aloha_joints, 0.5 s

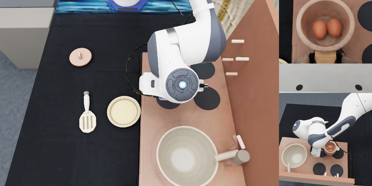R joints 13 45 1 -79 8 96 59, 599 179 124, -49 2 -87, 4 100 0, 36. Camera 946 94 737, -46 -2 -89, -1 100 -2
[0.231, 0.790, 0.020, -1.387, 0.133, 1.681, 1.028, 0.45]

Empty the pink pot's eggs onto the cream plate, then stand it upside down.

[0.231, 0.792, 0.015, -1.373, 0.127, 1.655, 1.027, 0.00]
